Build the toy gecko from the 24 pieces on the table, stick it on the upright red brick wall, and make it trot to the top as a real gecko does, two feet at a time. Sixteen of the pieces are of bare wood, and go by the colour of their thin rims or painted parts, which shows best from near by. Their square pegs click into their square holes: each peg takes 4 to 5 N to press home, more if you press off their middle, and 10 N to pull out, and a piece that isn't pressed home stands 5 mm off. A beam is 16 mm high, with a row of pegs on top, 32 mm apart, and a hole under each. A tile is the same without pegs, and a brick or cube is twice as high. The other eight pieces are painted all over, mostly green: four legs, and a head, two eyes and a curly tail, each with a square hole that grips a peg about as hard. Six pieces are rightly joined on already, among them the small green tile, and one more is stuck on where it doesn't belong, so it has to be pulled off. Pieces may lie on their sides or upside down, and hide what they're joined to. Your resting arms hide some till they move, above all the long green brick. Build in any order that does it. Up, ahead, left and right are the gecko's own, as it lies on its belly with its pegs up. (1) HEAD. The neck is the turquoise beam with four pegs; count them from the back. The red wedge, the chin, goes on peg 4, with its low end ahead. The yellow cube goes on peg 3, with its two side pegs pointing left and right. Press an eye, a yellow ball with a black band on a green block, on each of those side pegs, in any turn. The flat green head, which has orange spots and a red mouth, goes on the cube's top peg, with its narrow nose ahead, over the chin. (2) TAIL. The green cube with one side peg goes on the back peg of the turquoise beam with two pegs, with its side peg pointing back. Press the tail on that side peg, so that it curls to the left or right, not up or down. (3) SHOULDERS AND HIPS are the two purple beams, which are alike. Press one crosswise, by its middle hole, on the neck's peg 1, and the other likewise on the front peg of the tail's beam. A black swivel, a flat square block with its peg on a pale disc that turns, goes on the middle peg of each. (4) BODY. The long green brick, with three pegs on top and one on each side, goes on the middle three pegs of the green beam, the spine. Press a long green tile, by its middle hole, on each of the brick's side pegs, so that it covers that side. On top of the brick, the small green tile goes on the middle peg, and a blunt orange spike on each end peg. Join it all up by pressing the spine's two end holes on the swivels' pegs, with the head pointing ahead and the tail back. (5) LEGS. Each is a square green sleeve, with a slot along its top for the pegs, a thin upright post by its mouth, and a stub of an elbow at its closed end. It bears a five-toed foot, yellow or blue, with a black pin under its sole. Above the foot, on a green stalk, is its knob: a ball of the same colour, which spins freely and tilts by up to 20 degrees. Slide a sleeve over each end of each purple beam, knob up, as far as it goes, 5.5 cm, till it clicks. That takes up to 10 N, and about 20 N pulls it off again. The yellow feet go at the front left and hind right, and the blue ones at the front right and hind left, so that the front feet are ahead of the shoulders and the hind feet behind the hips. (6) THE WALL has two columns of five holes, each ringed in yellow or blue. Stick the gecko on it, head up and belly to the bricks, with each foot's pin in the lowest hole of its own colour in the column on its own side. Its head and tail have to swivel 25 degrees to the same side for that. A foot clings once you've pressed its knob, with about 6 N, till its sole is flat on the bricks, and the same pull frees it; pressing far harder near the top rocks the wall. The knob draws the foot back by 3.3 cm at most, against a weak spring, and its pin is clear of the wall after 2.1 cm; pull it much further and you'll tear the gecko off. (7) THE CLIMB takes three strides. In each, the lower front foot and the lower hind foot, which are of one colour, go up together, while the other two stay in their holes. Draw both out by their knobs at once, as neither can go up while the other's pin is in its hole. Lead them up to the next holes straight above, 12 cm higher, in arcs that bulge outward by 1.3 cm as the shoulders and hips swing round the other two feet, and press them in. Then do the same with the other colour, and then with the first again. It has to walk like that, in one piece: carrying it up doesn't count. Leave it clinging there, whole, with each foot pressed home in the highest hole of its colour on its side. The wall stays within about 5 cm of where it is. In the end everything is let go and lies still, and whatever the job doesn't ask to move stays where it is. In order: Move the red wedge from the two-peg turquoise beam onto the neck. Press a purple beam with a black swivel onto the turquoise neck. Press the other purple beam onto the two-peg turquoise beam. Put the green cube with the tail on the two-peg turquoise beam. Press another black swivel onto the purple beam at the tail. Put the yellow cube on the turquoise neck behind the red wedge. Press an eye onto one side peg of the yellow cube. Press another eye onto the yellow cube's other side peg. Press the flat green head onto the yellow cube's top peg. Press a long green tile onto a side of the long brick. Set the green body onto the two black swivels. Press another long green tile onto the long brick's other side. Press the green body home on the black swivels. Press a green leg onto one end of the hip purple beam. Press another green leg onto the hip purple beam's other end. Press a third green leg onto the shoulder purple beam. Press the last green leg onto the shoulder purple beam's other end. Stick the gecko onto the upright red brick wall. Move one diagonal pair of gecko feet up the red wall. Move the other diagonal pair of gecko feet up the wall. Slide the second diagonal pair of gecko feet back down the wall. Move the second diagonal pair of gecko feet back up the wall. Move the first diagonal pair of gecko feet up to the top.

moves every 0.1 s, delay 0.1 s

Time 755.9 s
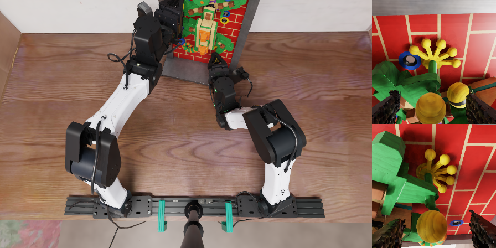C570 R526683383492508599508599493057 L496629391541499591503400498055

R505499500501503500460 L500501500500500500460
R504498500501502500460 L500501500500500500460
R504498500501502500479 L500501500500500500480
R504501499500503499491 L500500500500500500491
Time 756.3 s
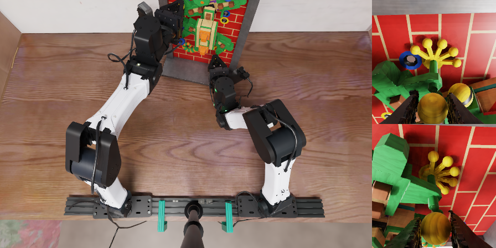C570 R526682383492507599508599494024 L496629391541500591503400498023

R504501499500503499491 L500500500500500500491
R504501500500502499492 L500500500500500500491
R504501499
R504501499
R504501499
R504501500
R504501499
R504501500
R504501499
R504501499
R504501499
R504501499
R504501499
R504501500
R504501500
R498503495499501499490 L500498496
R493504491498500499490 L500496492501501500490
R493504491 L500495491
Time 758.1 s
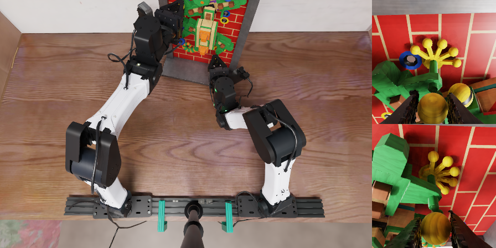C570 R526682383493507599508599494024 L496629391541500591503400498023

R495504488 L499495488
R494503484 L497494485
R493503484 L497494484
R493503482 L496493485
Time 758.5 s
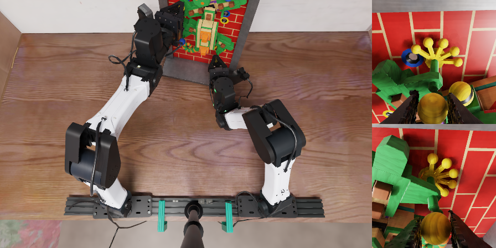C570 R527682383495507600508599493024 L496630389541500591503400498023

R492501480 L494493487
R494500481 L493492488
R495499484500499500490 L493491488
R496497485 L493490489
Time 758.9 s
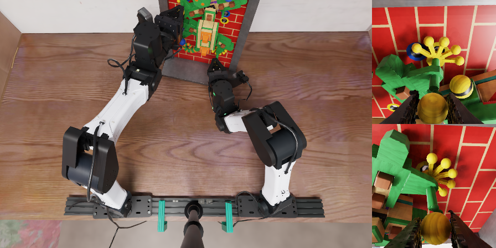C570 R526683380494508599509599492024 L496631387542501591503400499023

R498496488501500500490 L493490491501499500490
R501494491501501500490 L493490494
R501494492 L493489494
R501494492 L494489494
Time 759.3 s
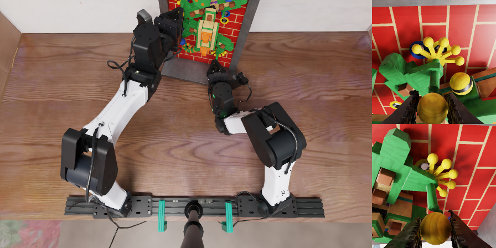C570 R525684379494508600509599492024 L496632386542501591503400500023

R501494492 L494489494
R500494492 L494489494
R500494492 L494489494
R500494492 L495489494
R500494492 L496489494
R500494492 L497489496
R500494494 L497489496
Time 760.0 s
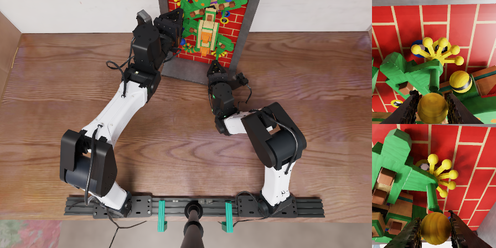C570 R526684378495508600509599492024 L495632385542502591504400501023

R500494497 L497489496
R500494499 L497489496
R500494499 L497489496
R500494499 L497489496
R500494499 L497489496
R500494499 L497489496
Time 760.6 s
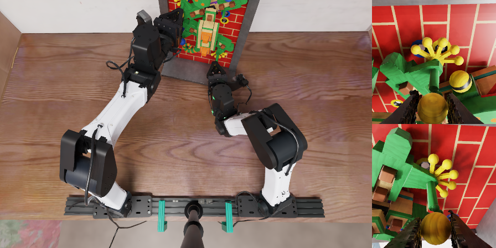C570 R525683377495508600509599492024 L495632385542502591504400500023

R500495499 L497490497
R500497500 L498492498
R500498500 L498494499
L499496500
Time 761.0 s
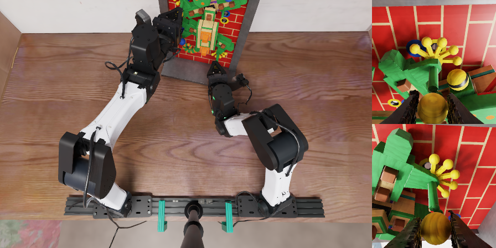C570 R526683377495508600509599493024 L495630385542501591503400500023

L499496500
L499496500
L499496500
L499496500
L499496500
L499496500
L499496500
L499497500
L500497500
L500498500
L500498500
hold
L500498500
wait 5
R500498500 L498495501
R500495500 L496491501
R501491500 L494485502
R502488500 L492479503
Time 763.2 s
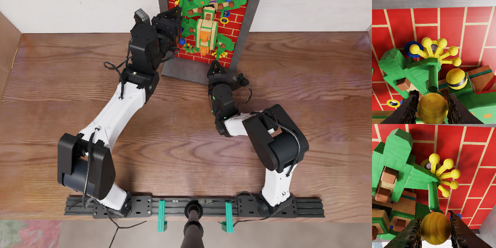C570 R526682377495508600509599493023 L494629384541501591503400499023

R503482500 L491470504
R505477500 L491464504
R505472500 L493458503
R505468501 L494455502504500499490
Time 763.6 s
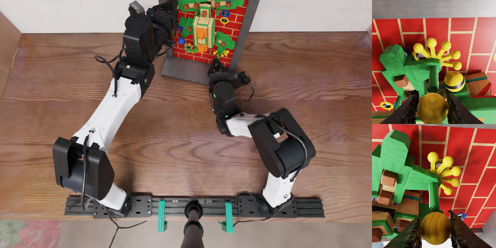C570 R526676376495509599510599492023 L491621385541503591504400502023

R504466502 L497455501504500499490
R503464504 L499456501504500499490
R500463506 L502457501504500499490
R497462508 L504459502504500499490
